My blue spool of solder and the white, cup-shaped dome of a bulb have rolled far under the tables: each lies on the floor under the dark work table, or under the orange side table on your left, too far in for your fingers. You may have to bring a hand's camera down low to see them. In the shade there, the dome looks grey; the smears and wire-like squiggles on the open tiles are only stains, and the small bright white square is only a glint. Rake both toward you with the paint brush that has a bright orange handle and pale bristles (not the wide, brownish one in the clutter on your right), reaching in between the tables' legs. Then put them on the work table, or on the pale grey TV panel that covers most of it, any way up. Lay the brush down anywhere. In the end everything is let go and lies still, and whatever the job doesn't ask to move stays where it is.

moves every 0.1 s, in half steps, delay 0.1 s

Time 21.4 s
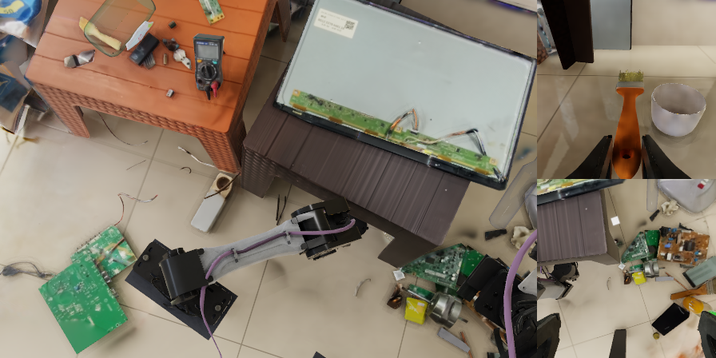C575 R586688267524589538583501444090 L554813346524513596597502475018

L502510488497508499490
L502508490499508498490
L499508492
L497506493
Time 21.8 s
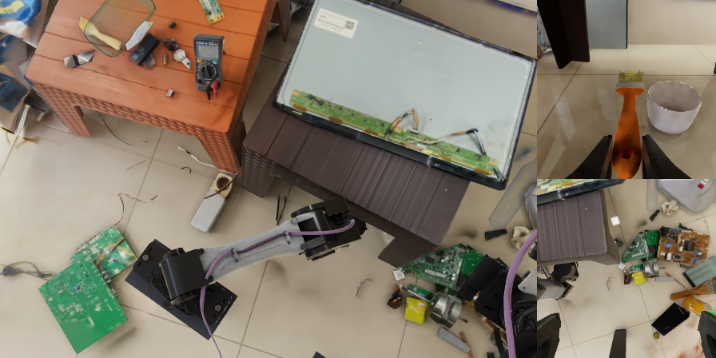C575 R586688267524589538583501444090 L554814346527513595596502472018

L500502496
L504496498
L503496501
L501496502
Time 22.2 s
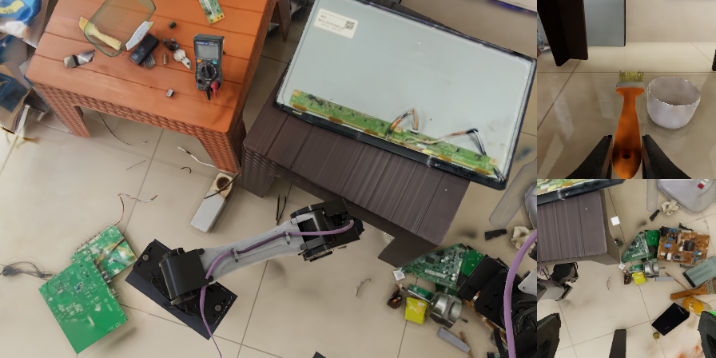C575 R586688267524589538583501444090 L553815345529513595596502471018

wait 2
L526494506503510501490
L551490513507520501490
L569492510506530500490
L570498505504536498490
L546514500497532503490
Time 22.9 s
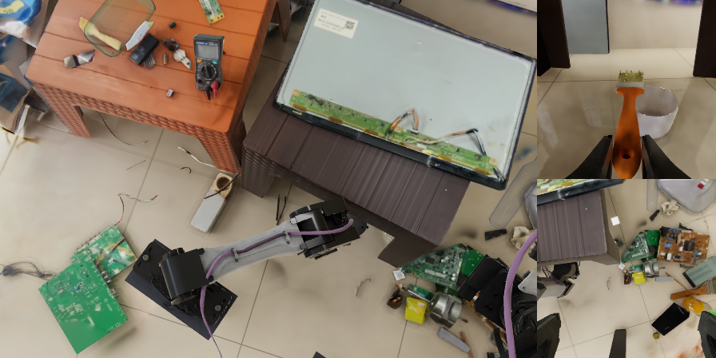C575 R586688267524589538583501444090 L560813346536510593593501464018

L530524498491526508490
L513524501492514508490
L501520502492506506490
L488514488493500503490
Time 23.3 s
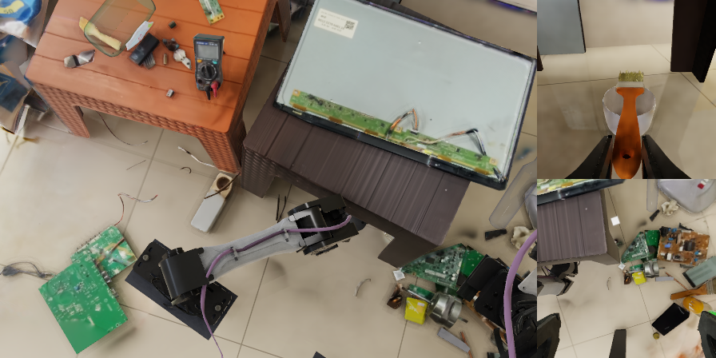C575 R586688267524589538583501444090 L566814346548512587588501452018

L478514474493498503490
L475506461492496501490
L474500454492492501490
L478496448491490504490
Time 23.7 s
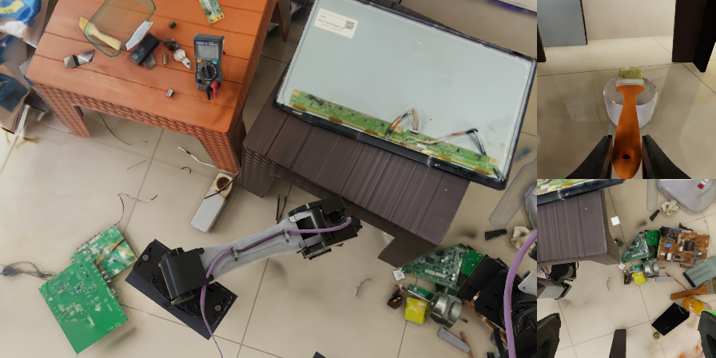C575 R586688267524589538583501444090 L562816343548515587587501452018

L484490452491490504490
L493488473492492501490
L493486479494492500490
L495488483494492502490
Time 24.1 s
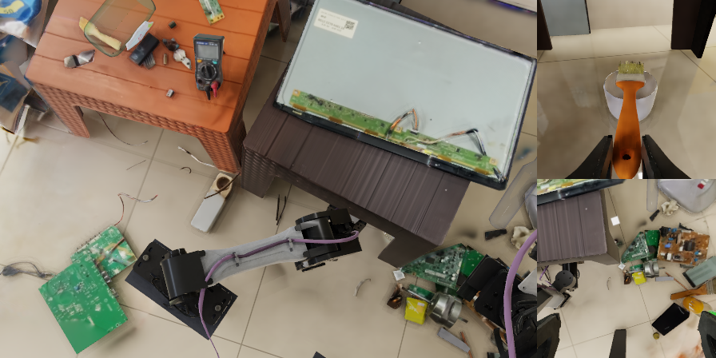C575 R586688267524589538583501444090 L557817334546520587588502453018

L496488486496494502490
L505486496498492501490
L509482507502492499490
L520470516505488496490
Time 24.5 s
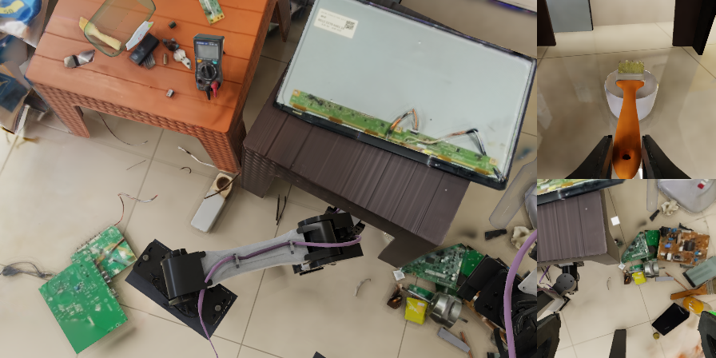C575 R586688267524589538583501444090 L555817332544521587589502454018

L531458522509484492490
L533460521509486490490
L528464514506490493490
L516476506504494498490
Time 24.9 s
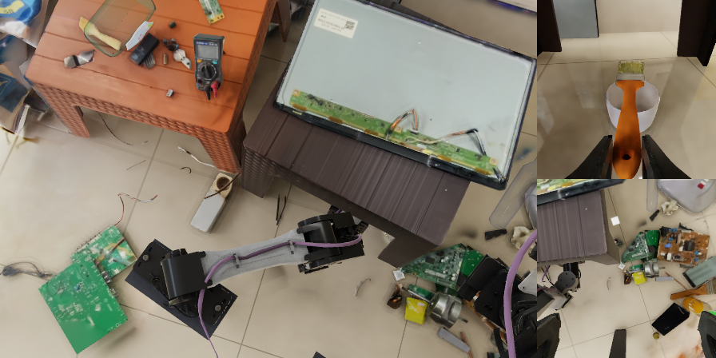C575 R586688267524589538583501444090 L557815334541518589591501458018

L513480505
L513480505
L515480505
L515480505
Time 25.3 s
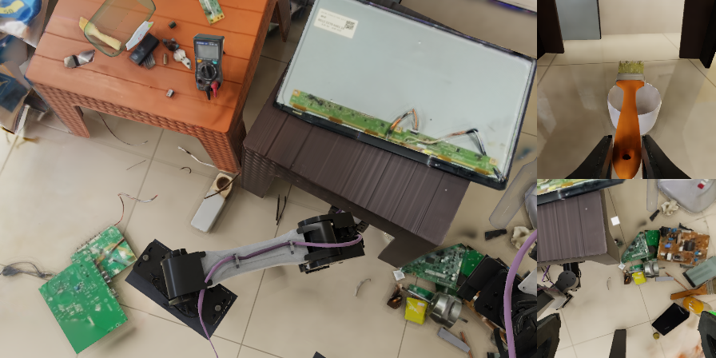C575 R586688267524589538583501444090 L557814334540517590591501459018

L514482503
L510488502
hold
hold
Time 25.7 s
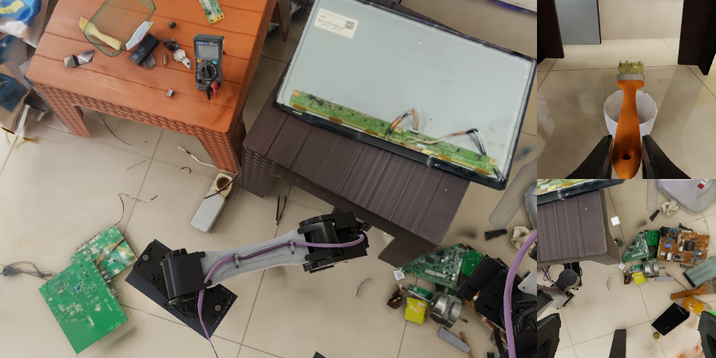C575 R586688267524589538583501444090 L559811334539516591592501460018

hold
hold
hold
L507520510496510502490
L514540522493520505490
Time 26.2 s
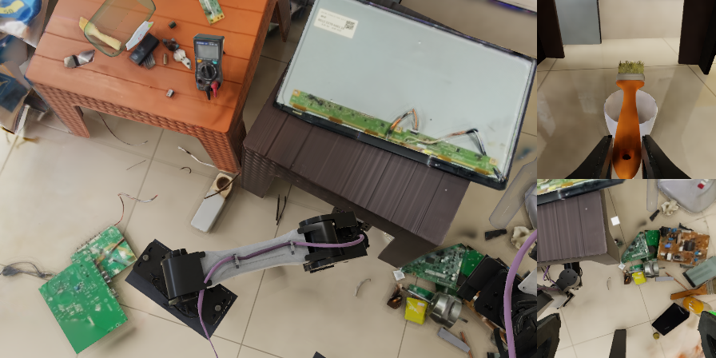C575 R586688267524589538583501444090 L559811334539516591592501460018

L503546518490524507490
L479556511485522511490
L453556481481514517490
L443544463479508518490
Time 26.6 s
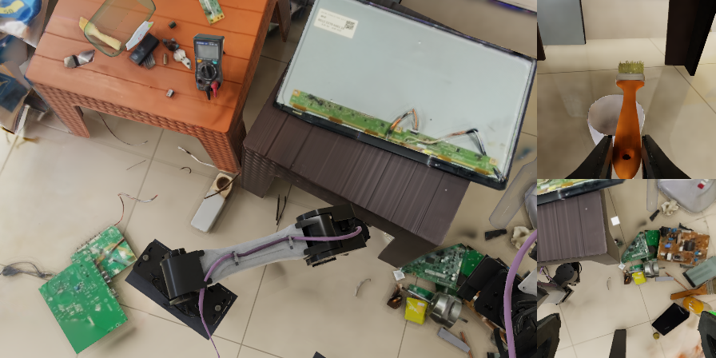C575 R586688267524589538583501444090 L563811337546517587588498453018

L447524453479504513490
L465494454482502503490
L471492447484502503490
L466498445486500502490
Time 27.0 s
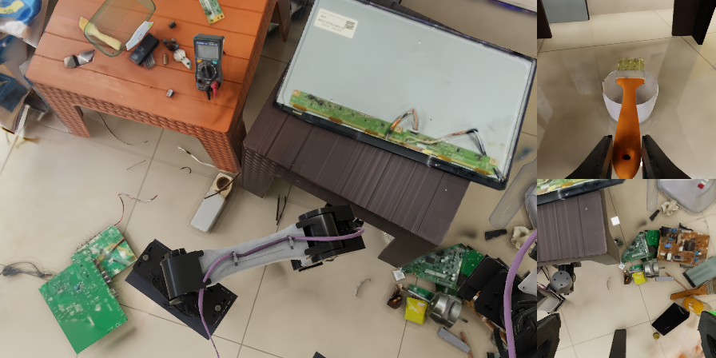C575 R586688267524589538583501444090 L554815331546530583587503451018

L458504446487498501490
L454508448489496500490
L451508447488498503490
L451506445486500504490
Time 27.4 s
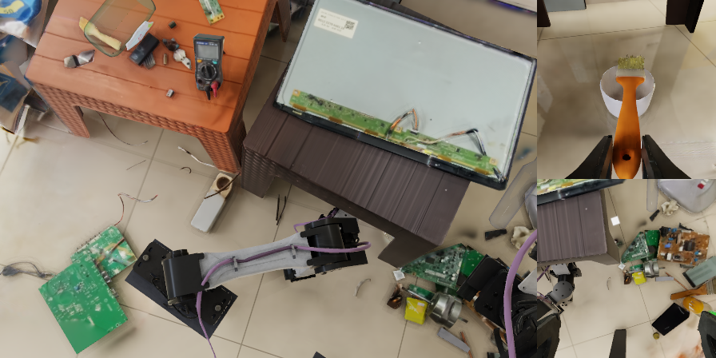C575 R586688267524589538583501444090 L549814322547535581586502450018

L451498445481502506490
L446496445478504509490
L441492443471506514490
L439490439466508517490
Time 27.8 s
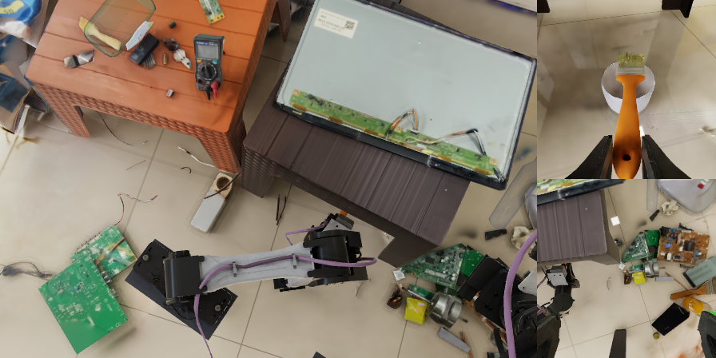C575 R586688267524589538583501444090 L543812313547542577585501447018

L435490434461510521490
L432492431460510523490
L442502444467506520490
L442506451470506521490
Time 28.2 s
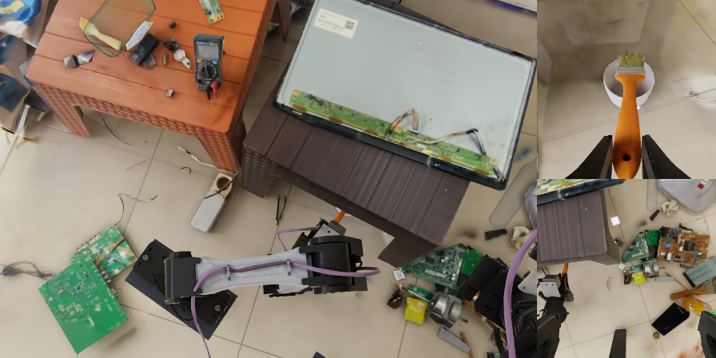C575 R586688267524589538583501444090 L536807306547555569582500443018

L441508453473504522490
L441500458476504521490
L446498460479504518490
L457502475487500514490
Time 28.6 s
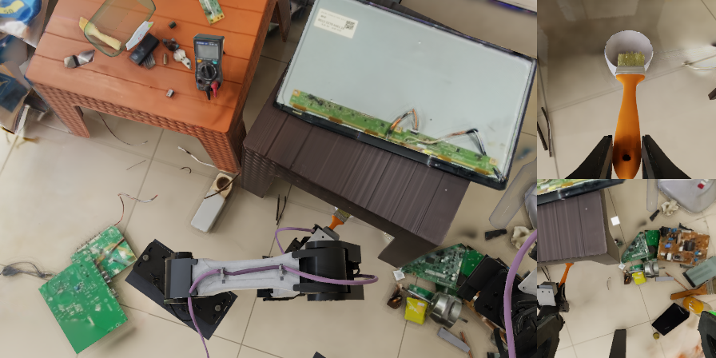C575 R586688267524589538583501444090 L530804299545566560580500440018

L462504488492498512490
L478482494498494505490
L490458496504494498490
L490462498504494498490
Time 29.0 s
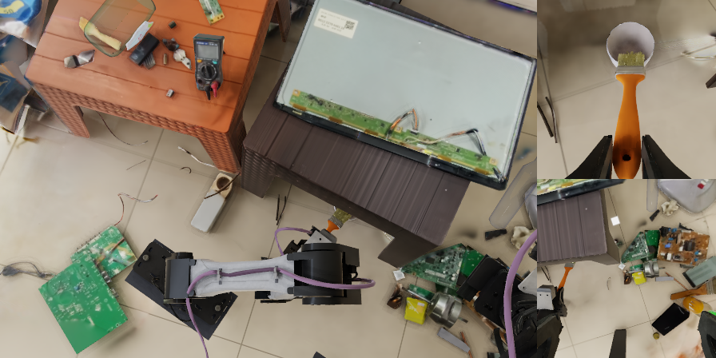C575 R586688267524589538583501444090 L528801296544570557579500439018

L486480504504494500490
L473504507503492507490
L466510508502494510490
L468510507501494508490
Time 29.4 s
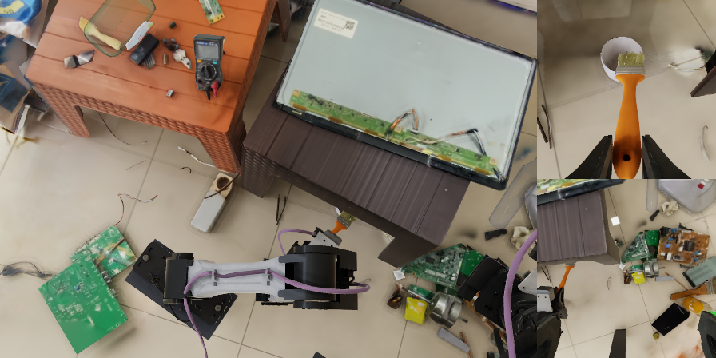C575 R586688267524589538583501444090 L531797295546568557579498439018

L473508507503494507490
L476508506502494506490
L483506505502496504490
L488506503
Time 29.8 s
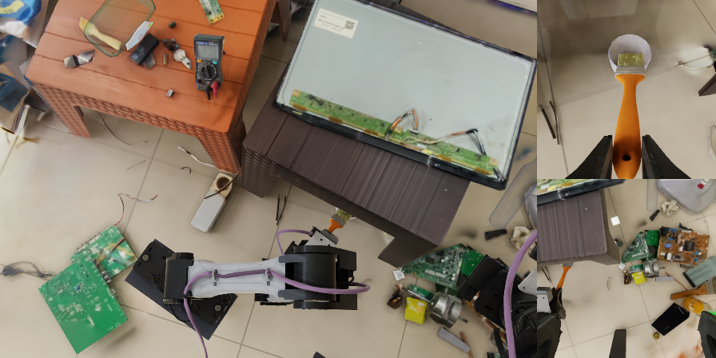C575 R586688267524589538583501444090 L529797295544568559580499441018

L489506500
L494506500
L496506500
hold
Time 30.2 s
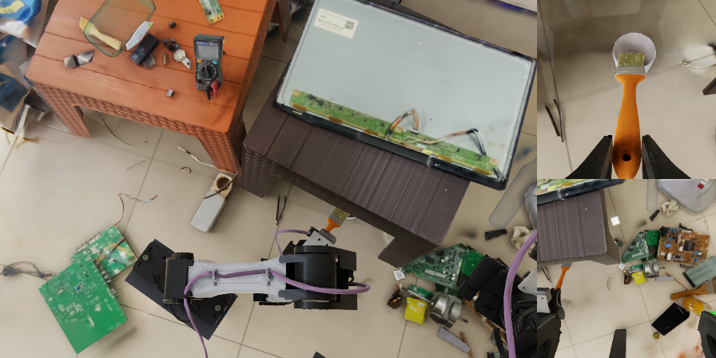C575 R586688267524589538583501444090 L527797296543568559581501441018

hold
hold
hold
L504498500
L504498500
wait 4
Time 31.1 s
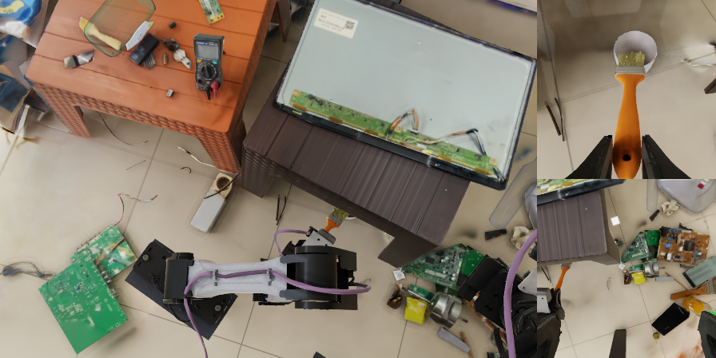C575 R586688267524589538583501444090 L527798296542568559581501441018

hold
L487490495494502507490
L474480489488504514490
L450478491480506526490
L440480493477508534490
L408494504469508550490
L377506507460510565490
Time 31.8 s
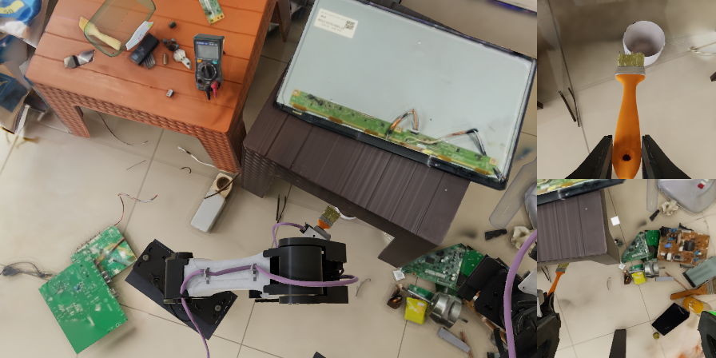C575 R586688267524589538583501444090 L522794295538574555580503441018

L350500505447510570490
L338490497438510570490
L341472489434508559490
L343460482432506549490
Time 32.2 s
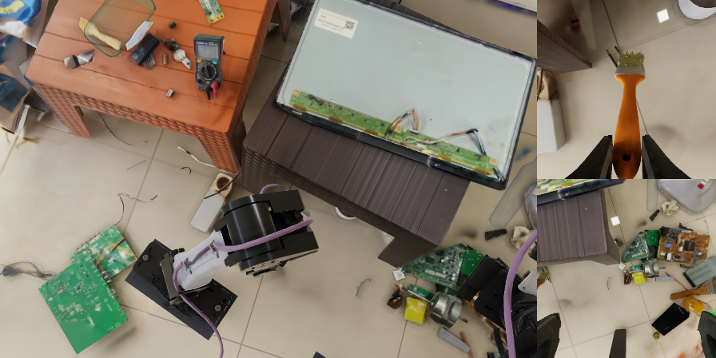C575 R586688267524589538583501444090 L501790303511592538581514443018

L353452486440502538490
L358448488448500531490
L361452496457496527490
L366456507464492524490
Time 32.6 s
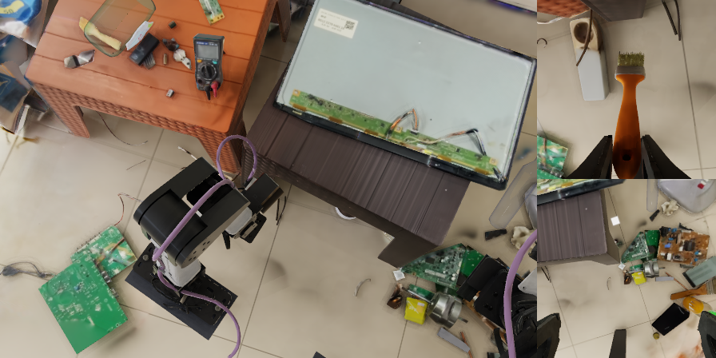C575 R586688267524589538583501444090 L481783308495598521584515448018

L362468517474486520490
L360476523479482518490
L357496532490472507490
L360512544499464498490
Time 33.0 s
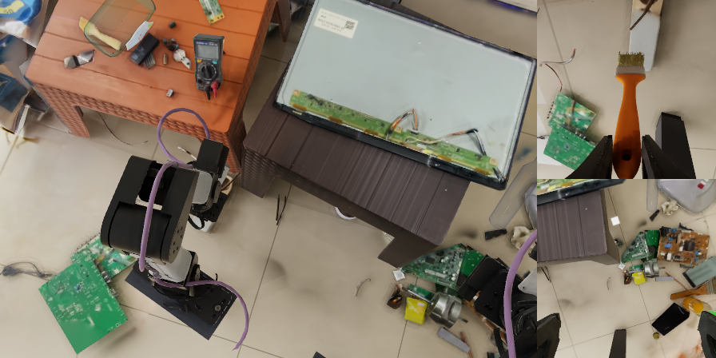C575 R586688267524589538583501444090 L455778315482598507592520465018

L370538562516460482490
L381552583535460470490
L391556611558466462490
L396552635577470461490
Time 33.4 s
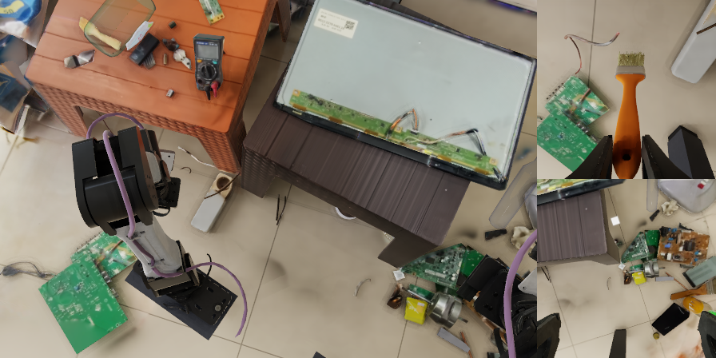C575 R586688267524589538583501444090 L430786320485599505599515496018

L405542649594482467490
L410532656603492472490
L426524649605506477490
L437518644608516483490
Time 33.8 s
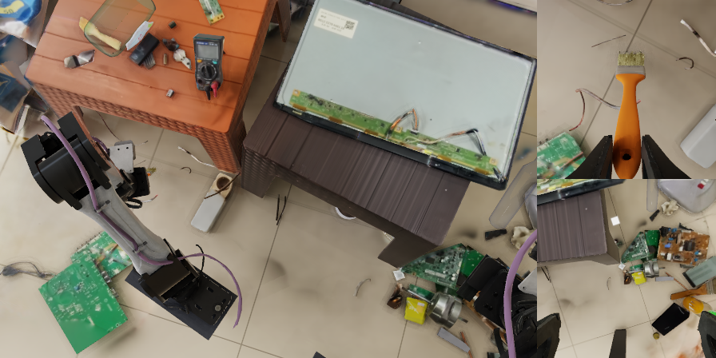C575 R586688267524589538583501444090 L413799334497593538598496518018

L464510630607530492490
L489506618606540499490
L525500600603552506490
L546494587601560512490
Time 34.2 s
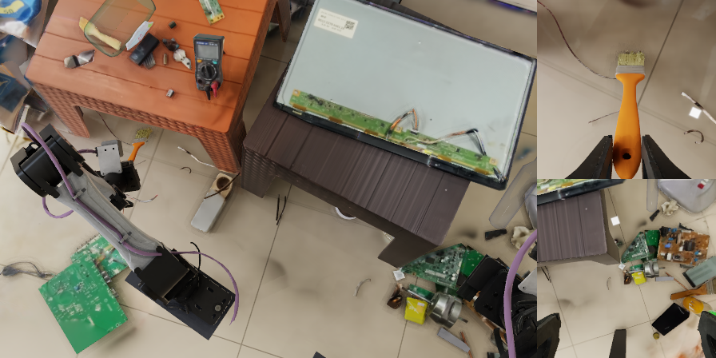C575 R586688267524589538583501444090 L407810349505568573598484509018

L567496565590562518490
L580500544583562521490
L566484527560548518490
L546468517540536513490
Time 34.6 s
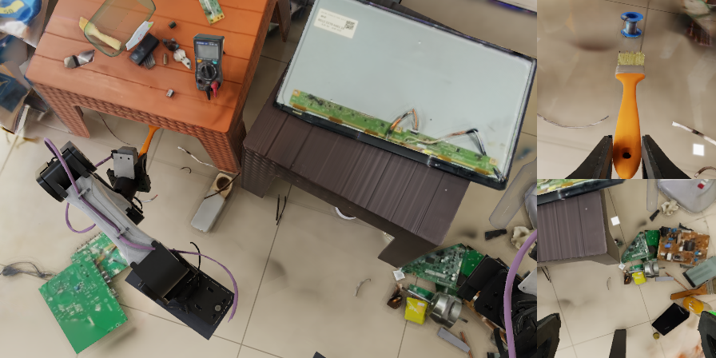C575 R586688267524589538583501444090 L414819357519539590598491483018

L526452515528524510490
L516458513522518506490
L515468509517516504490
L517474508513516501490
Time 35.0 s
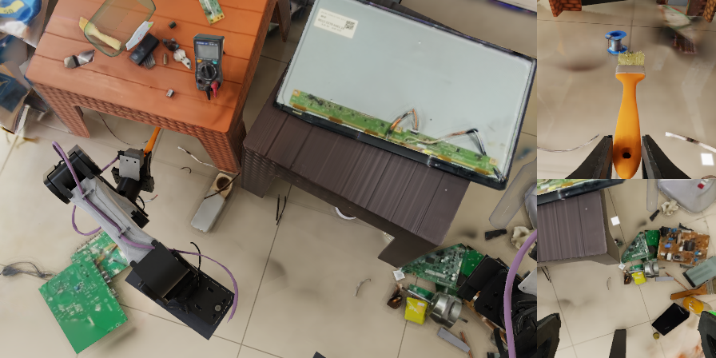C575 R586688267524589538583501444090 L416817358524531592597498476018

L515480505508514499490
L512486503506510500490
L506490504504506500490
L500492504
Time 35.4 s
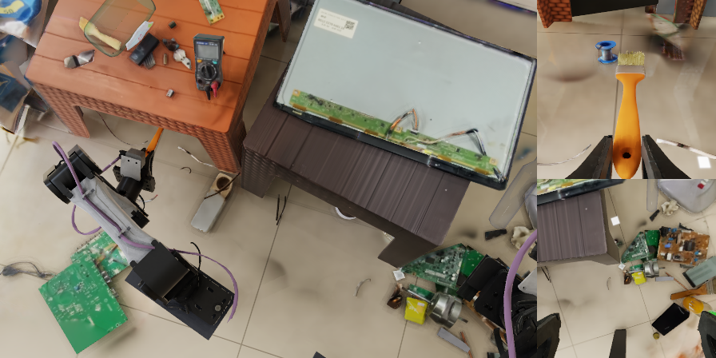C575 R586688267524589538583501444090 L418815358529527592596498470018

L497494503
L494496502
L493498503
L493498503
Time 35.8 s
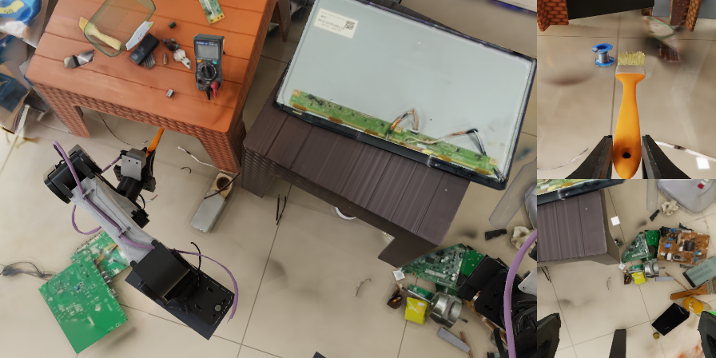C575 R586688267524589538583501444090 L419814358530526592595498469018

L494498502
L494498502
L494498502
L496500502
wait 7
L500504504
L498506510497496499490
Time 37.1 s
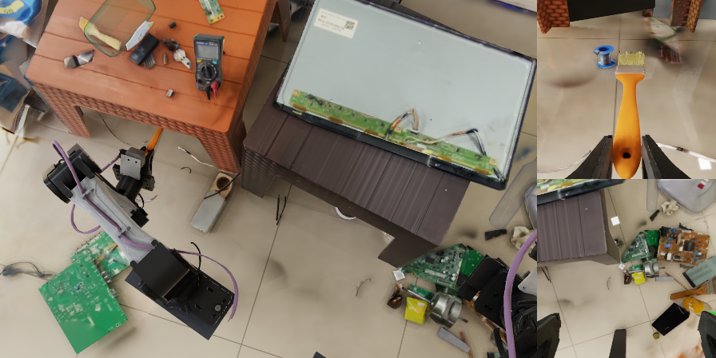C575 R586688267524589538583501444090 L418814359530526592595499469018

L498506516497496499490
L501506519497496497490
L501508519497494497490
L501508517496494495490
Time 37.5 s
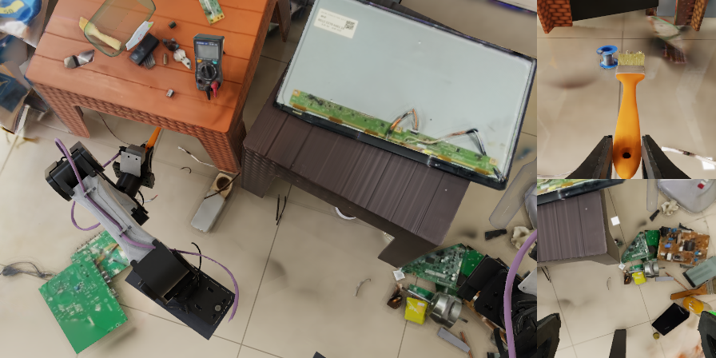C575 R586688267524589538583501444090 L418814361529527592596500470018

L499508518497494497490
L499508518497494497490
L501510517497494497490
L501510517496494495490
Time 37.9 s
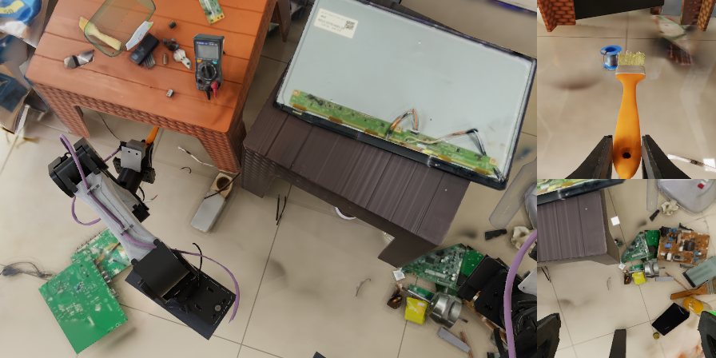C575 R586688267524589538583501444090 L418815364527528592596500472018

L500512515496494495490
L500512515496494495490
L503514512496494495490
L505514511495494493490
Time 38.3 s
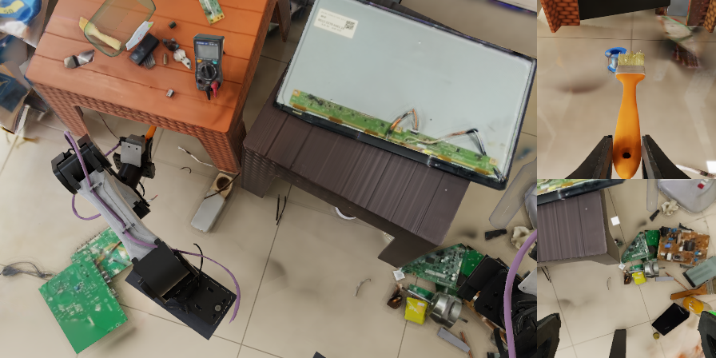C575 R586688267524589538583501444090 L417814367525528593597500474018

L507514510495494493490
L507516512496494495490
L507516512496494495490
L507516512496496495490
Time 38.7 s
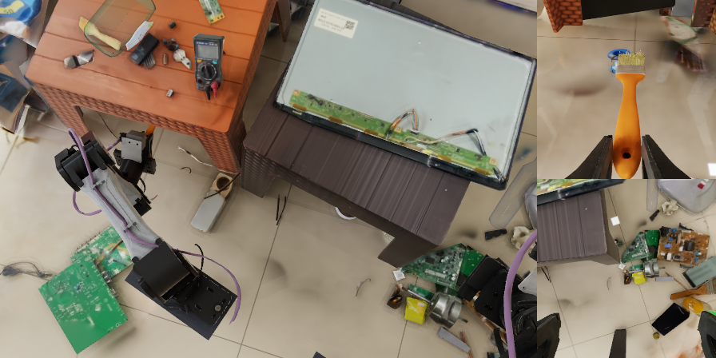C575 R586688267524589538583501444090 L417815370523528593597499476018

L507516512496496495490
L507518510496494495490
L509518511496494495490
L508520509496494495490
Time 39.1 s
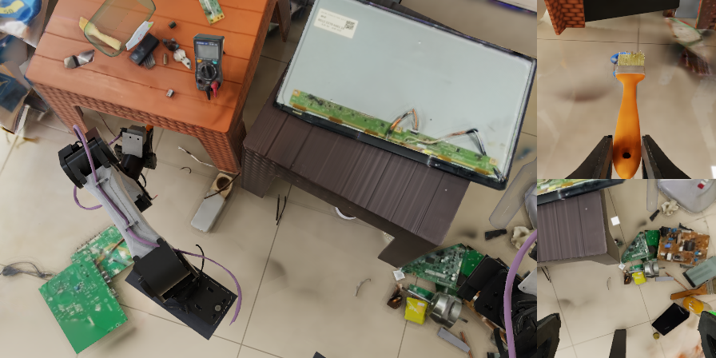C575 R586688267524589538583501444090 L417814373522528594597500477018

L508520509496494495490
L508522508495494493490
L509524507495494493490
L511526500495496493490
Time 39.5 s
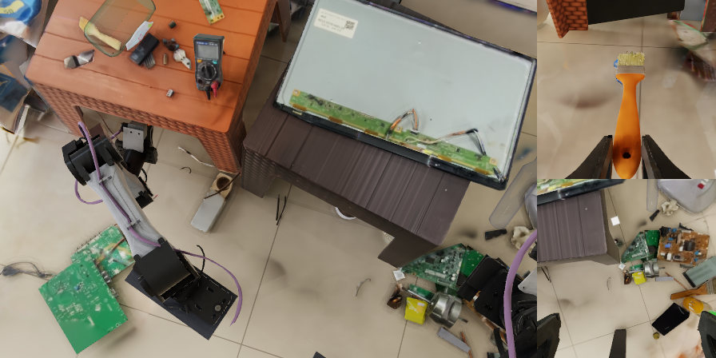C575 R586688267524589538583501444090 L416814377520527594598501479018

L511526500495494493490
L511530500495494493490
L512530502495494493490
L512530503495494493490
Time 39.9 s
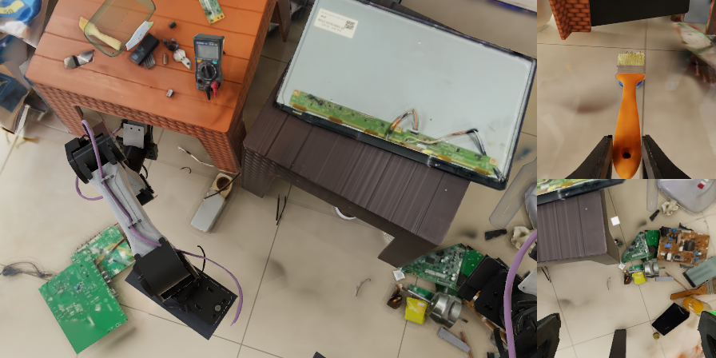C575 R586688267524589538583501444090 L416814380518527595598501481018

L510528504495492493490
L510528504495492493490
L510530504495492493490
L510530502495492493490
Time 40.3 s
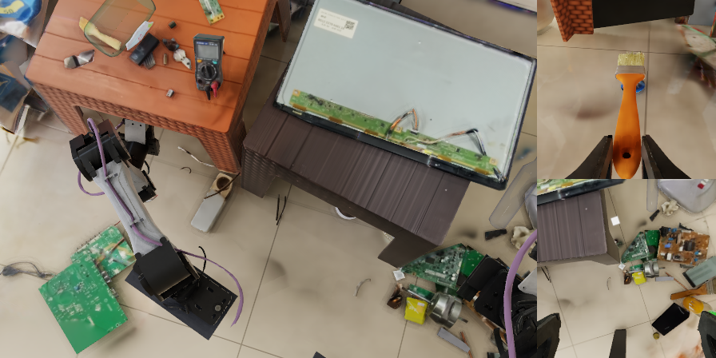C575 R586688267524589538583501444090 L417814383516526595599501483018

L510530502495492493490
L510530502495492493490
L508530503495492493490
L508530499495492493490
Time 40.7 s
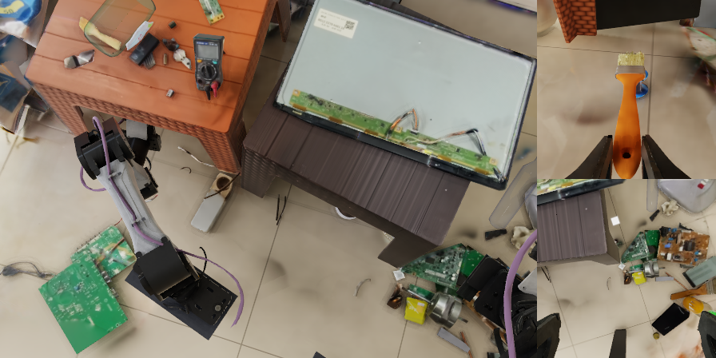C575 R586688267524589538583501444090 L417814386514526596599501485018

L512532497496494495490
L514532496496494495490
L517532499496496495490
L518530501496496495490
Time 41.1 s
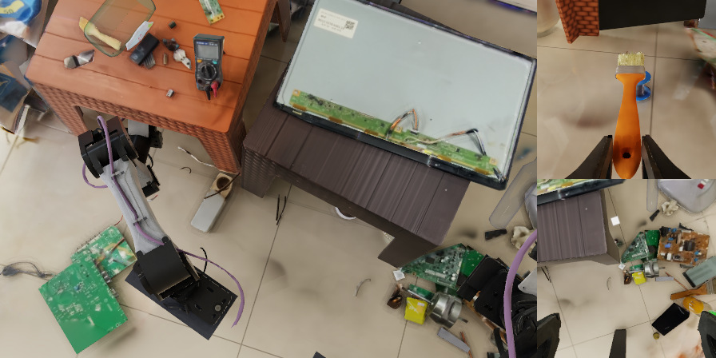C575 R586688267524589538583501444090 L417815388512525596599500487018

L518528501498496496490
L518530501498496496490
L517530499497494497490
L515528500498494496490
